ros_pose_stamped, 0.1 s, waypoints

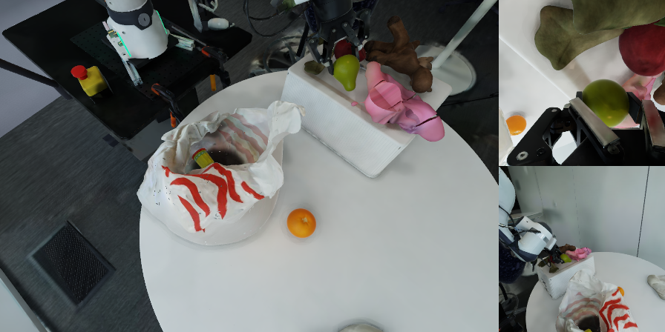R 583 202 220, 54 2 -84, 48 81 33, 59. Camera 723 -310 614, -30 34 -89, 75 66 0
pose: {position: {x: 0.5828, y: 0.2021, z: 0.2201}, orientation: {x: 0.293, y: 0.914, z: 0.097, w: 0.264}}
gripper: {position: 0.0587}

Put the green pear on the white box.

pose: {position: {x: 0.5888, y: 0.2066, z: 0.2018}, orientation: {x: 0.295, y: 0.914, z: 0.096, w: 0.263}}
gripper: {position: 0.0180}
